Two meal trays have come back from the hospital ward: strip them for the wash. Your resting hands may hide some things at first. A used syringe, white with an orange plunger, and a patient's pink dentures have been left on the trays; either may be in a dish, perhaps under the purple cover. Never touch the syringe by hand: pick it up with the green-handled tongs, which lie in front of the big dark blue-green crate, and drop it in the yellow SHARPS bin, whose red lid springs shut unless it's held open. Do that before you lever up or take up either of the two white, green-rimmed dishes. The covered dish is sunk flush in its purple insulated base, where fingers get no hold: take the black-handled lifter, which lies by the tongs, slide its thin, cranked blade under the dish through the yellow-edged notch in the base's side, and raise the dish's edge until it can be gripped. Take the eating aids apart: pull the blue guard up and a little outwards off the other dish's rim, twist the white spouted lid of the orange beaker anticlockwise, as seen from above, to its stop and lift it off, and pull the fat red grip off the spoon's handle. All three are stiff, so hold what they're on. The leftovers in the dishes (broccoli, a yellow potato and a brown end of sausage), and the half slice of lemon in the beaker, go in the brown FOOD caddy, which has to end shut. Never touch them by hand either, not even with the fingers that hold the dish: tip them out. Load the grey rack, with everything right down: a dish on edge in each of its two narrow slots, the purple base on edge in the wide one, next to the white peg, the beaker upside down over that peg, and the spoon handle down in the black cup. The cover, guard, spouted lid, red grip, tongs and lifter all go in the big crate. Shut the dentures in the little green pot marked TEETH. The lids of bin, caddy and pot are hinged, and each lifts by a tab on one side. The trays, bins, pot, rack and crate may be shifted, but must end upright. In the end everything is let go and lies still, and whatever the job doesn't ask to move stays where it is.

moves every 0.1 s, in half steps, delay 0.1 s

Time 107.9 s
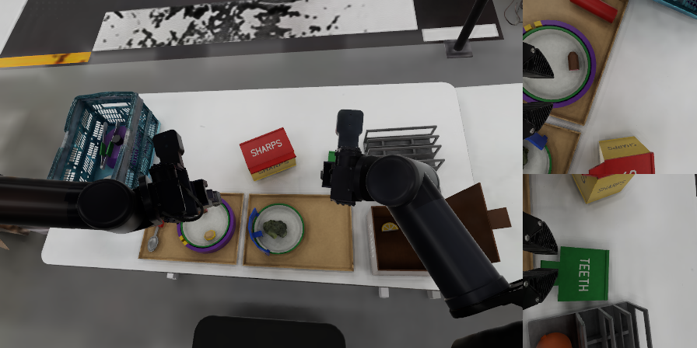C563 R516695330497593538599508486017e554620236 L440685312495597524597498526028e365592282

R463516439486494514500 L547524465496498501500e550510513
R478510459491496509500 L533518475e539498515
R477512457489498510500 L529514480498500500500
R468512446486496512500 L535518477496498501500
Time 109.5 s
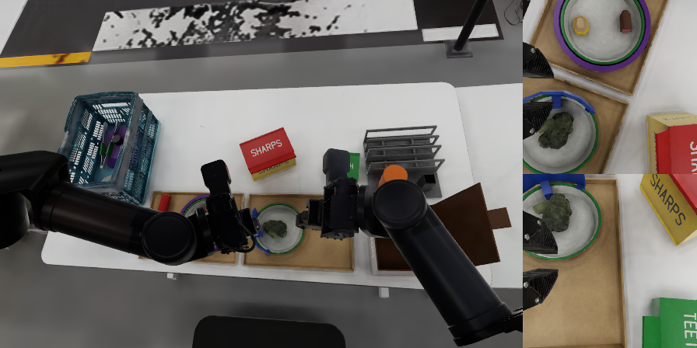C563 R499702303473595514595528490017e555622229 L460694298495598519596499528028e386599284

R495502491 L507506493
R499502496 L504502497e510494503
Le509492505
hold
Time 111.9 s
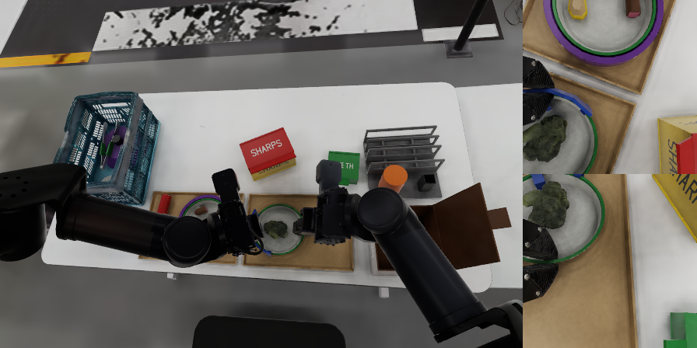C563 R494713302471595512595530491005e550625231 L461707298494598518596500528004e390605282

L492480499
L488470498
L490466497
L490466497
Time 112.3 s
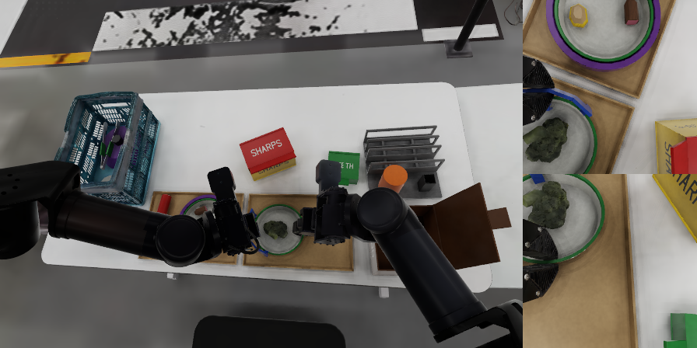C563 R494713302471595512595530491005e550625231 L459703298494598518596501528004e388604282

L490470499
L492474501
L494478501
L496480501
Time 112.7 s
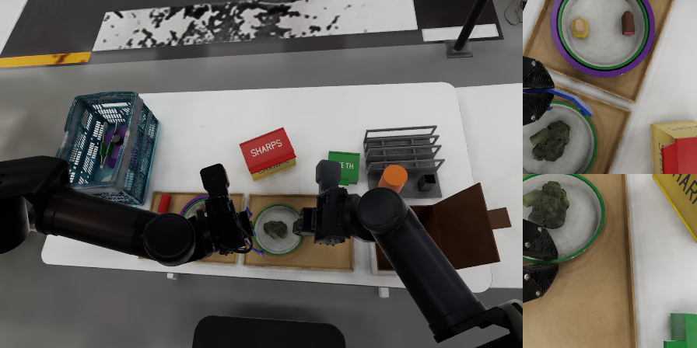C563 R494713302471595512595530491005e550625231 L458698297494598517596501528004e385601283

L494482501
L494482501
L494482501
L498486500
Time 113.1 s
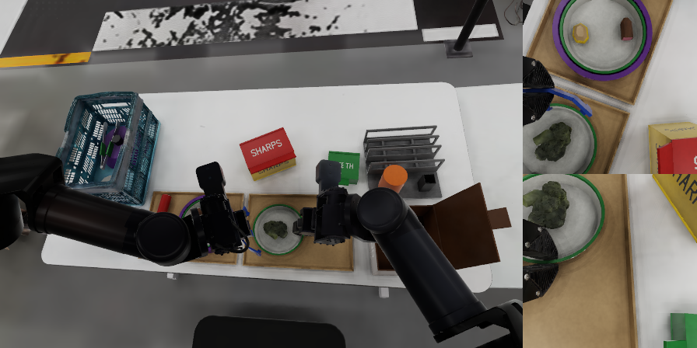C563 R494713302471595512595530491005e550625231 L456695297494598517596501528004e383600284

L498492502
L498496502
hold
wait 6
R506470501501498496496 L477486511496500499497
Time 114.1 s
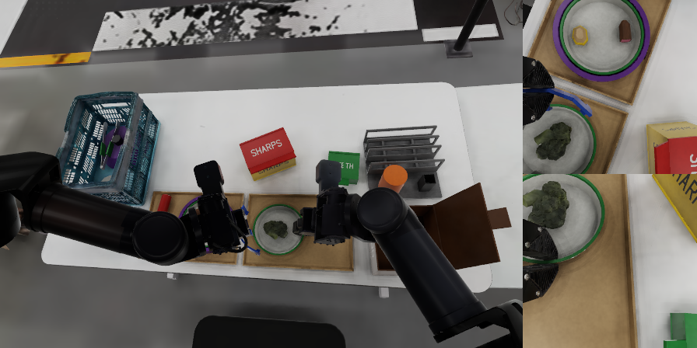C563 R494713302472595512595530491005e550625231 L456694297494598518596500528004e381599284

R510440503503496492496 L453474521492500497497
R501432506505494493496 L450470530491498495497
R500434502505492495496 L453470525491500495497
R510430501505490493496 L449468526491502495497e443454498
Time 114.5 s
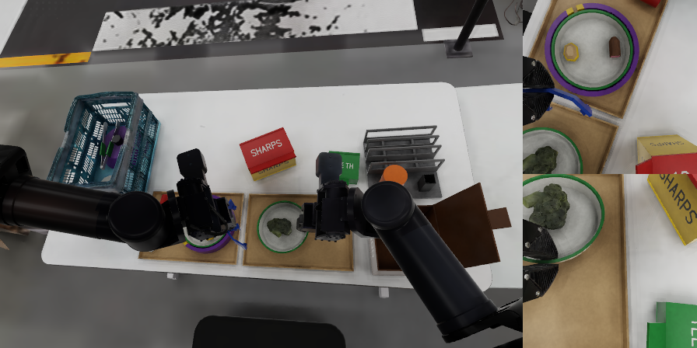C563 R498704302478597513597523493005e553623230 L448690301496599512596500528004e372594284

R512436502505492495496 L451470527491500495497e449456497
R522446499505492495496 L449472528493502495497
R539452492503490495496 L447474526493504493497
R543456492503492495496 L448474528493504493497
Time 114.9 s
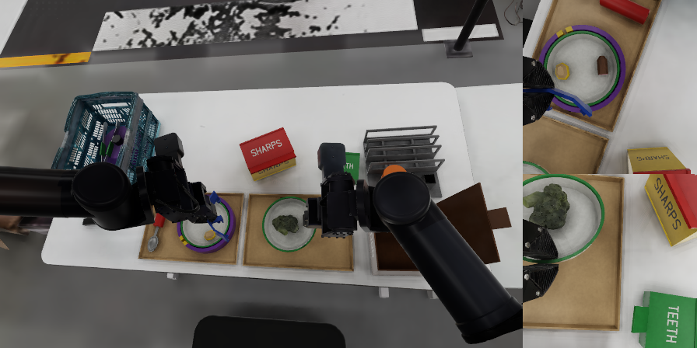C563 R504694302484598514599517498005e558619230 L438684305500600506596498526004e362587283

R547462493503492495496 L452476529495504493497
R551468487501492496496 L452478529495506493497
R559470487501492496496 L448480528495506493497
R535478491502494500496 L463486524e471500480
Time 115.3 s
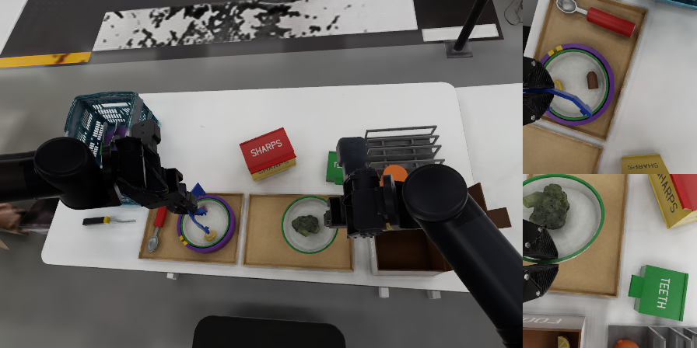C563 R516687300488598515599511503005e565611228 L428679309506600501598494521004e352581279

R537478491502494498496 L463486522499502494497e471502480
R544474485502492498496 L460486518497508490497
R561470487503492495496 L446482528497506490497
R539478488502494498496 L463486524497504494497
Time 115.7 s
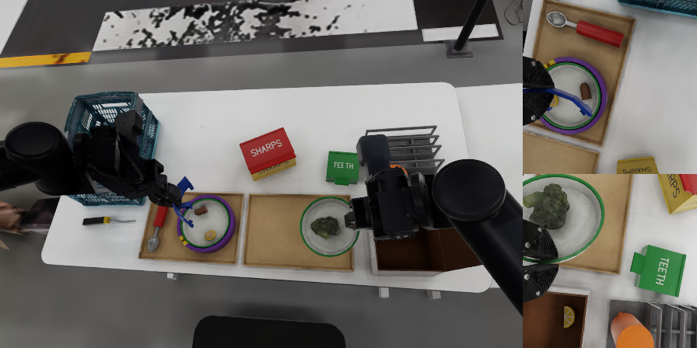C563 R529682298492598517599507508005e571603225 L419676314512599498598489516004e345579274

R537480489500494498496 L461486522497504494497
R545476487502492498496 L457484523497508490497
R561470491503492495496 L442480531498508488497
R535480491502494498496 L461488522499504492497
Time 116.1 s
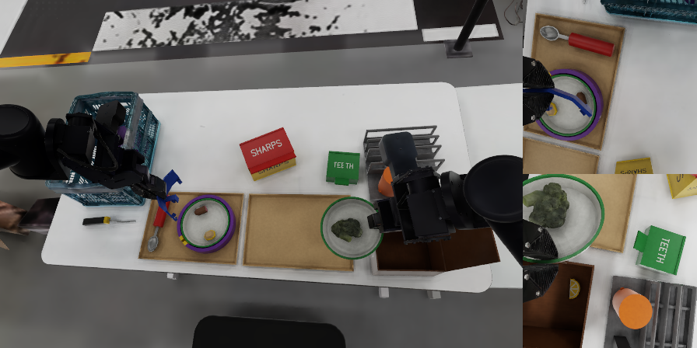C563 R539679297495598517599504511005e575597222 L412673317517598496598484511004e343577272

R534484497504492499496e519450489 L455488527499504494497
R545484502508486499496e522436485 L448482528501510492497
R555482504507488495496 L442482535501508494497
R540490510510486499496 L442482533501506494497
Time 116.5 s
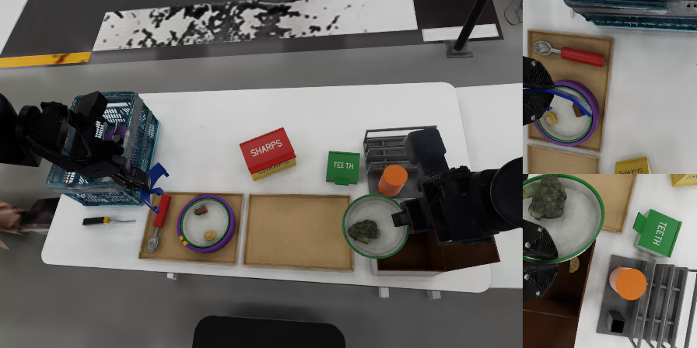C563 R550676297497598522599499517005e579587219 L402670321522597494598478505004e341575271

R540494522514484500496 L440480535503508493497e500498500
R535496519512486500496 L446482534505506495497
R525502521514486500496 L448484534506502497497
R523504531518482499496 L442484535508504499497
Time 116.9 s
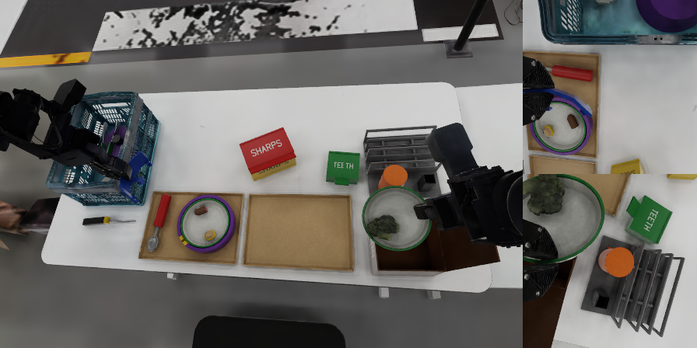C563 R561674303497595531596494526005e580581215 L391666328525597495597475499004e341574271

R514504526516484502496 L448484534508502501497
R509502517516488496496 L453482535510500503497
R506498511517488491496 L447484538513502504497
R497498507516488496496 L452484533513500504497
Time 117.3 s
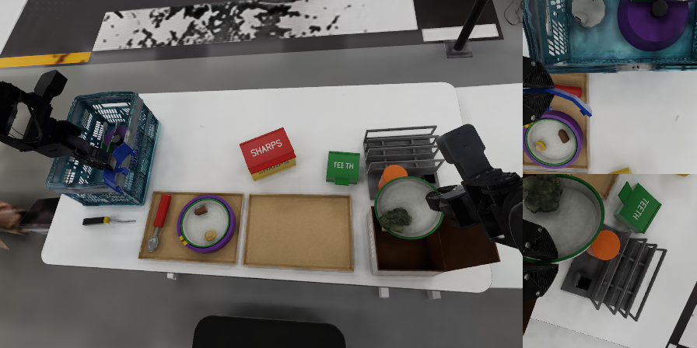C563 R567674309499590543593485535005e580584209 L381664334523597501597477494004e340573271

R494494501515490492496 L453486535515498506497
R493492497518490485496 L447488540520498509497
R489492496515492490496 L462490532515498508497
R486490486514494486496 L468498531515498508497
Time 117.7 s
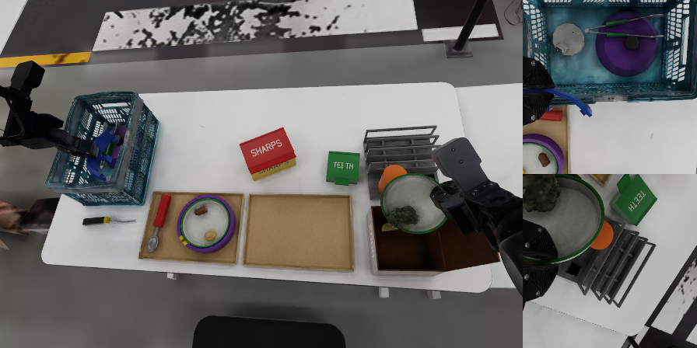C563 R569673310504584554588471538005e578588201 L370661342517598513598484493004e337572268

R488482486519492477496 L459506536520500509497
R477482479521492477496 L469536523513500506497
R476484475519494477496 L489564506e502514502
R477492479512496486496 L501558496e507512507
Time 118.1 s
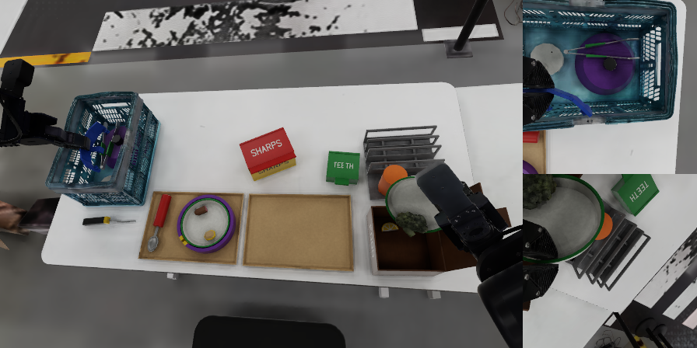C563 R569668308516573566579450536005e575590192 L363665349512596524599489492004e335572266

R477494479510496486496 L495560495
R481490479513496480496 L498568498
R474494477512496484496 L499570492498498502497
R474498477512496484496 L499570492
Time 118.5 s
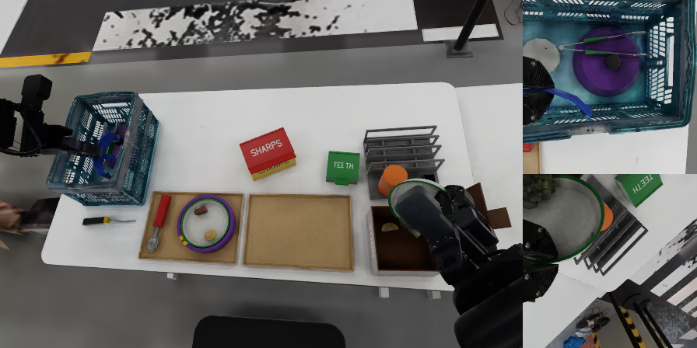C563 R567665306525563574570435531005e574590187 L363676349512596524599490492004e337576268

R478496477513496480496 L497574494
R474502477510496484496 L499570492
R472504476512498484496 L497566492
R473500480513498480496 L499564496
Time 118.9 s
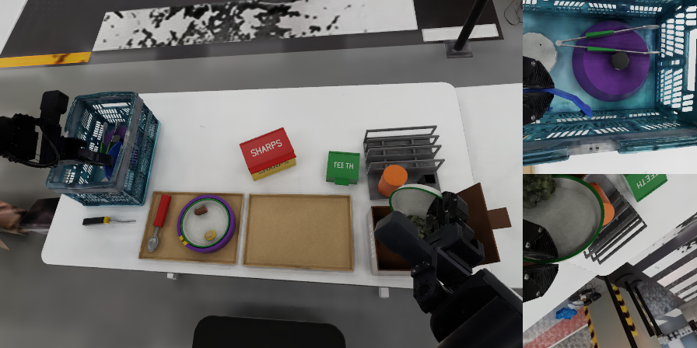C563 R565663302534547581556421523005e573590185 L363690349511596524599490493004e340582269

R470506478510496484496 L497558492
R471504482510498484496 L497546492
R475508481510500482496 L497538494
R475510483508498485496 L499534496
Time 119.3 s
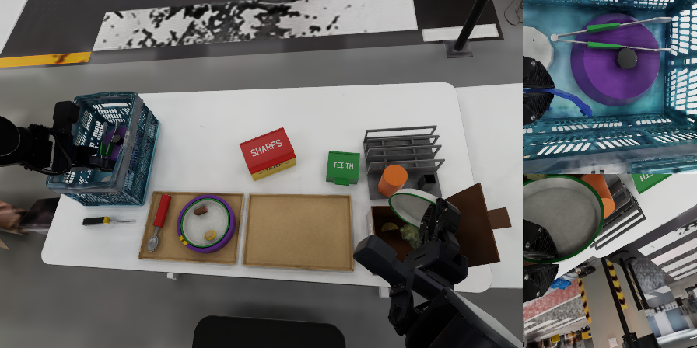C563 R562662299539536585545412516005e572592186 L363698349511596524599490493004e343586271

R480510487507498491496e490524497 L497526496
R482508486505500491496e487526494 L497522496
R486508486505502491496 L497520496
R484506488507500491496 L499520496
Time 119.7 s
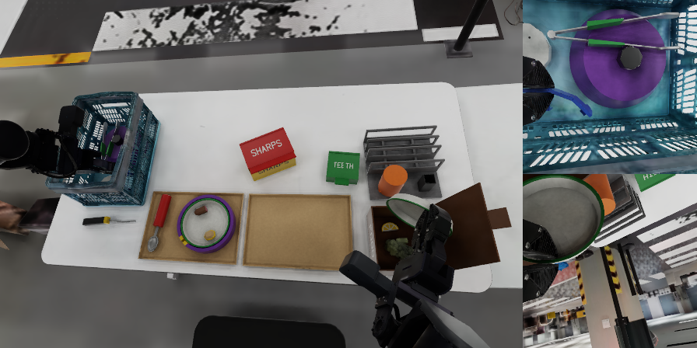C563 R559662297542525587535407510005e570597186 L363703349511596524599490493004e345588272

R484506488506500489496 L499520496
R484508486504500489496 L499520496
R487508492503500495496 L497516494
R493508495 L497510496498500500517
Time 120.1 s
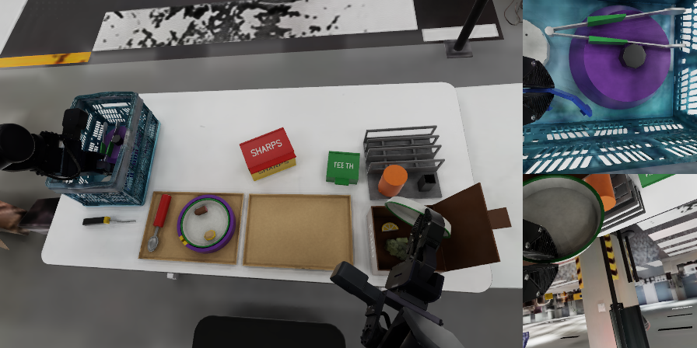C563 R557662295543518588528404506005e569600186 L363705349511596524599490493004e346590272

R496504499 L499506496500500500517
R498502498 L499504496500500500515
R498502498 L499504494498500500506
R498502498 L499504496
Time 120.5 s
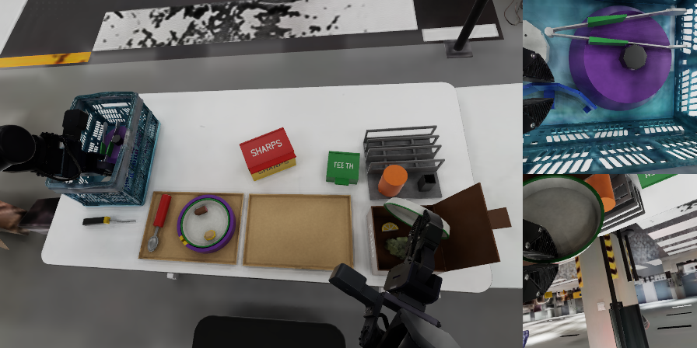C563 R556663295543518589528404506005e568601186 L363706348511596524599490493019e346590272

R498502498
hold
hold
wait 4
L502470498
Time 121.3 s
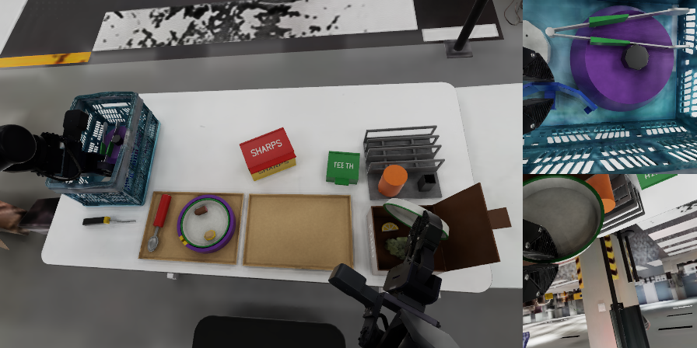C563 R556663294543518588529404506005e568601186 L363706348511597523599490493019e346589272

L502440500
L501418508
L505438509
L505440507
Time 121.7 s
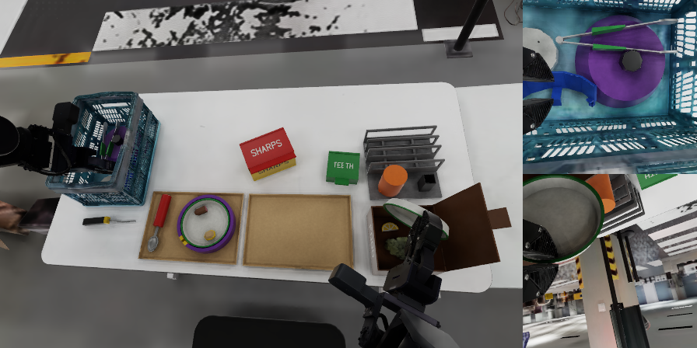C563 R556663294543518588529404506005e568601186 L362695348511597523599491493019e342584270

L505432503
L501418508
L503438508
L501440506502502498500
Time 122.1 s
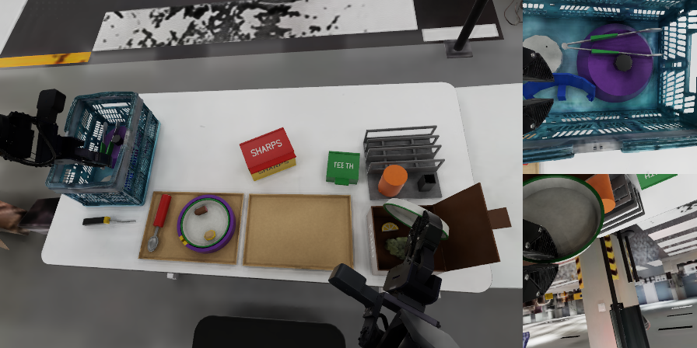C563 R556663294543518588529404506005e568601186 L362684347511597523599491493019e339579268

L500430498502504498500
L496420503
L488432488501512494517
L478442471498520488517
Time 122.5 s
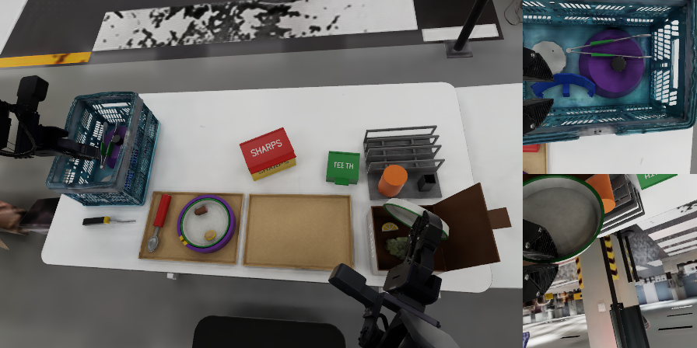C563 R556663294543518588529404506005e568601186 L362671346515597521599488488023e334574265

L459462455496526486514
L458478450496530486506
L472490464497520490500
L472494462495520491500
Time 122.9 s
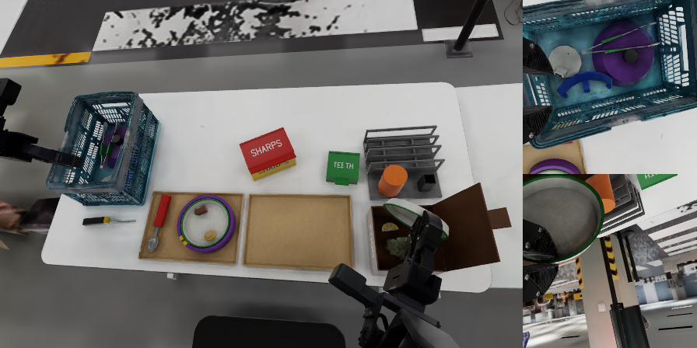C563 R556663294543518588529404506005e568601186 L354666337527595515594478472036e330570259

L467494452494528487500
L468496462497520490500
L472500460499522490500
L468502448498532486500
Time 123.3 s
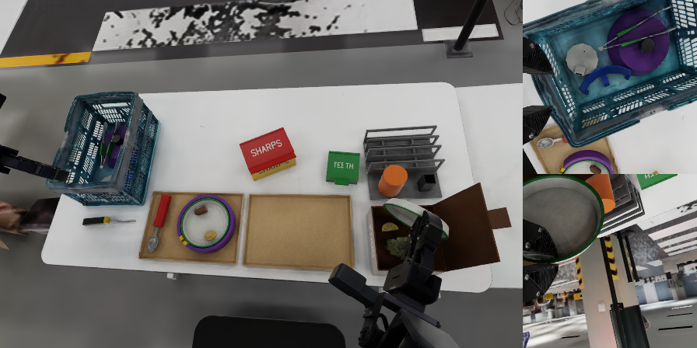C563 R556663294543518588529404506005e568601186 L349665329535593507586470459036e327569255

L472504460497520492500
L482510462497520494500
L481514456501532490500
R503482524492494497496 L476528449501532490500
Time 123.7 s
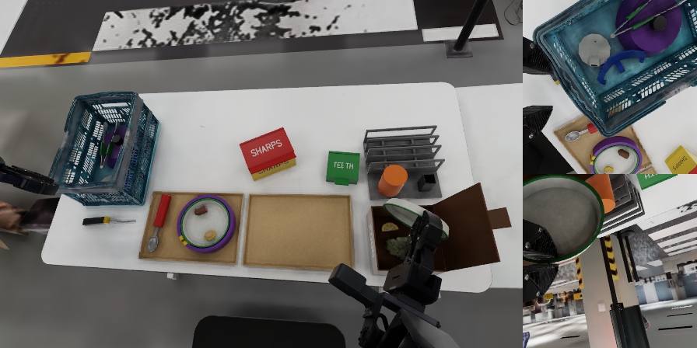C563 R556663294543518588529404506005e570599187 L344667320543590497572463442036e324570250

R505464548483486496496 L483536454501528494500
R506448554487484494496 L489532465503522495500
R507468560491484491496 L496538470506522497500
R508488568493484491496 L502546473510524497500
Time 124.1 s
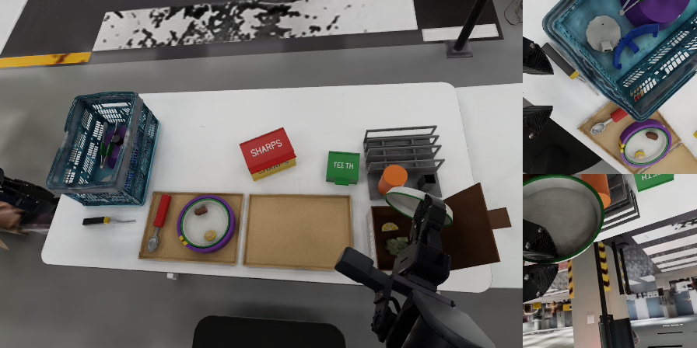C563 R557658303535528590525405520005e575592195 L342673313545589491559463428036e323572246

R512490571495484491496 L504546473508524497500
R512494569495484491496 L501542478510522499500
R513498573494484489496 L504540487512522500500
R515498575496484486496 L504538489514522500500
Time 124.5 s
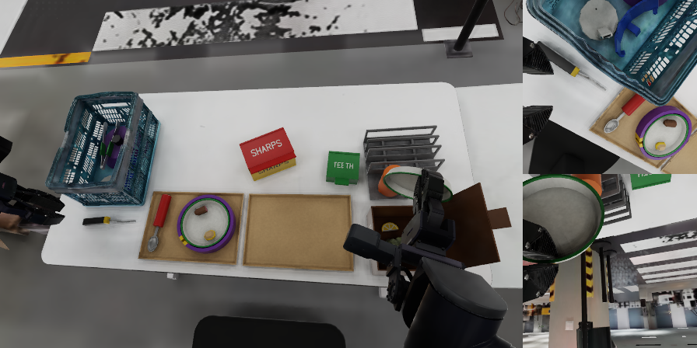C563 R558658317526530592517405527005e578588204 L344682309545589491545468417036e323575245

R513498575496482486496 L505536493514522500500
R511502575494482487496 L506534497516520498500
R511500575496484486496 L506534501516520498500
R507500576496484488496 L504532501516520500500
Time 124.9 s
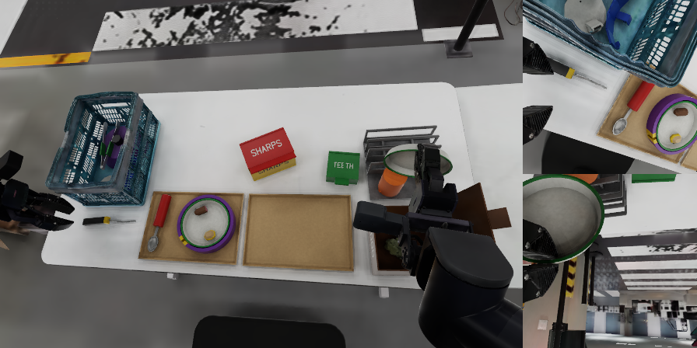C563 R559658330518532593506405532005e579588211 L345688309545589493533476409036e323577245

R505504574496484486496 L505530505516520500500
R507502574498484486496 L505528505516520500500
R505504572496484486496 L505528507518520499500
R506502568496486486496 L505524507516516500500
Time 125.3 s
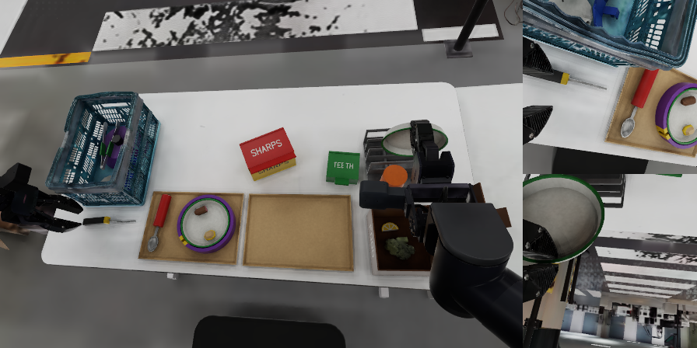C563 R559660344508534594493407535005e577594215 L347693310545589498519488403036e324580246

R504498558499488490496 L503522504512514500500
R505500546499490492496 L503516504510512499500
R506500529499494494496 L501510504506508499500
R505504523501498496496 L499512504508508501500
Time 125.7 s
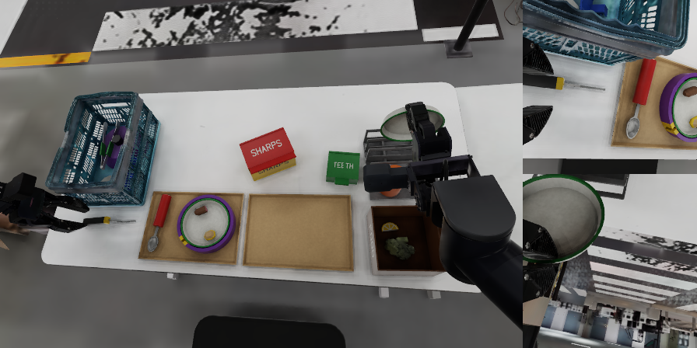C563 R559660354503536593484408536005e574599220 L348697312546589501509496401036e325582248

R503510520499498496496 L503512506510510501500
R503514518 L502514502508508499500
R504508516500498498496 L503510504506506499500
R504508514 L501510504506506499500
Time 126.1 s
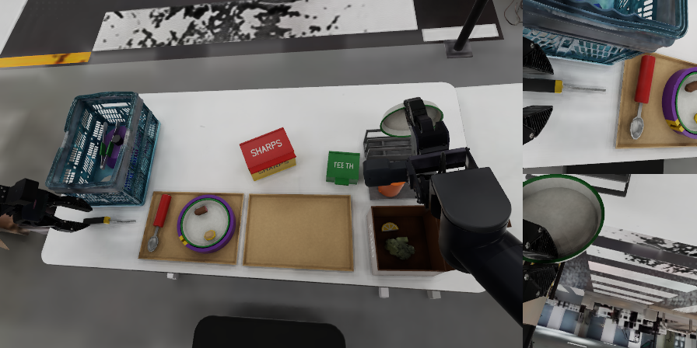C563 R559662358502536593482408536005e573601222 L348699312546589503504502400036e326584249

R504508514 L503508506508508499500
R504508514500498498496 L501510504506508501500
R504506512 L501508504506506501500
R507502507 L500504502
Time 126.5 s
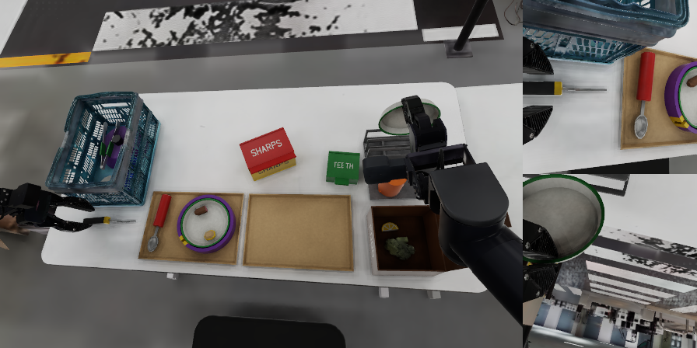C563 R559663361500536593480409536005e572603224 L349701313547588505499506400036e327586251

R503500504
hold
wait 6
R502508500500500498496 L498524502
R502516500501500496496 L499548504
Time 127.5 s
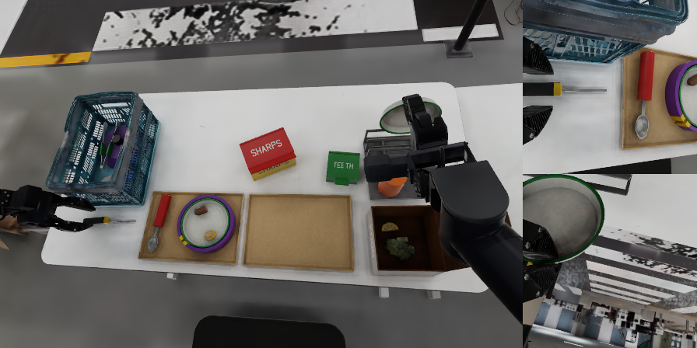C563 R559664361501536593480409536005e571604225 L348702313547588506498508400036e329588251

R499518496 L501564504
R499516494 L496566503
R501518496 L494540501498500500464
R502522498 L496516499498500500464
